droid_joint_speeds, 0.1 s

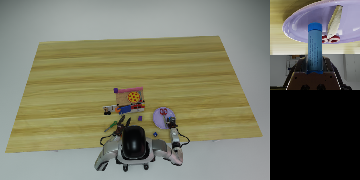R joints 21 -41 3 2 42 4 4, 253 -296 76, 87 -4 -50, 5 100 1, 26. L joints 22 30 -24 -22 30 -34 18, 212 46 269, 74 -53 42, 21 77 60, 39. Camera -110 -7 1299, 46 -1 -89, -4 -100 -1

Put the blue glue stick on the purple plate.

[0.02, -0.03, -0.01, -0.02, 0.02, 0.00, 0.00, 1.00, 0.00, 0.00, 0.00, 0.00, 0.00, 0.00, 0.00, 0.49]
